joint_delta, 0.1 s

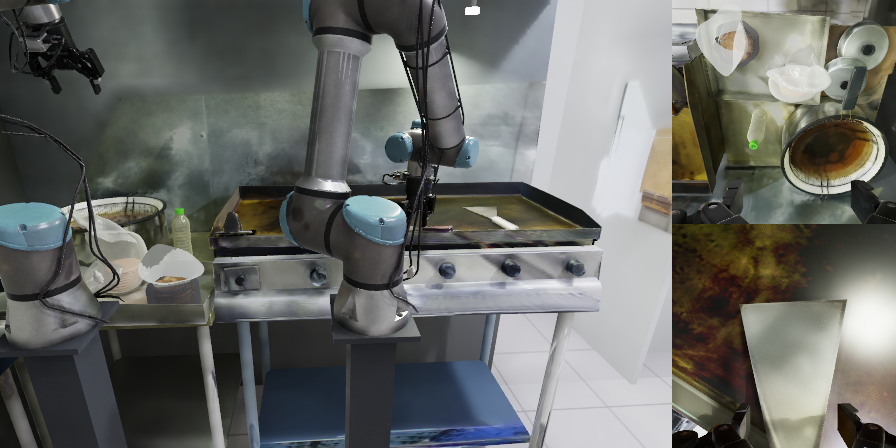R joints 48 -78 128 -141 -88 105, 428 -498 28, 3 2 -100, 54 -84 0, 72. L joints 73 -126 112 -102 -81 -16, 373 372 428, 47 2 -88, -2 100 1, 87. Camera -678 -193 465, 94 -6 -35, -6 -100 0

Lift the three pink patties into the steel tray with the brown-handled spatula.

R500500500499500500459
